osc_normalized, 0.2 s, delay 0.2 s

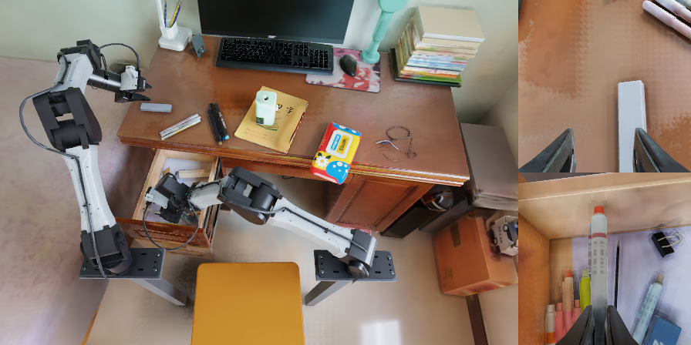R 220 282 -179, 6 62 -78, 98 -19 -7, 10. L 534 323 86, 29 -68 -67, -91 3 -42, 39. Camera -190 -44 824, 50 -1 -87, 1 -100 1

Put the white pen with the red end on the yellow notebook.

[0.010, -0.038, 0.056, -0.005, -0.025, 0.001, 1.00, -0.056, 0.004, 0.016, -0.013, 0.020, 0.102, 0.21]
